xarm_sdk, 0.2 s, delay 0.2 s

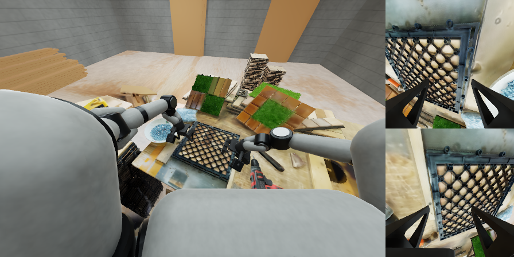R 376 -133 70, 14 29 -95, 40 86 32, 89. L 488 103 68, -13 -28 -95, 42 85 -31, 89. Base. Camera 68 62 597, 69 0 -72, 0 -100 0
right.set_servo_cartesian([376.2, -133.0, 70.0, 161.3, 0.5, 154.7])
right.set_gripper_position(844)
left.set_servo_cartesian([488.4, 103.4, 68.3, -161.8, 0.3, 154.2])
left.set_gripper_position(843)
base.move(0.0, 0.0, 0.0)

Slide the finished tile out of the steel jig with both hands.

right.set_servo_cartesian([375.3, -132.9, 61.8, 161.6, 0.3, 155.3])
right.set_gripper_position(850)
left.set_servo_cartesian([487.3, 107.6, 58.7, -161.7, 0.1, 154.7])
